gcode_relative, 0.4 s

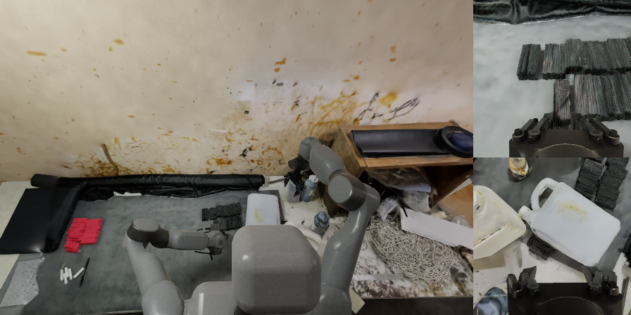R 583 -265 312, -6 12 -99, 88 48 0, 75. L 517 128 16, 60 6 -80, 10 -100 -1, 26. Camera -113 36 1359, 67 -2 -75, -3 -100 1

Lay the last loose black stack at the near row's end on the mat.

T1 G91 G1 X0.0 Y0.0 Z0.0 A0.0 B0.0 C0.0 S75.0
T2 G91 G1 X0.1 Y-0.3 Z2.5 A0.0 B0.0 C0.0 S41.1
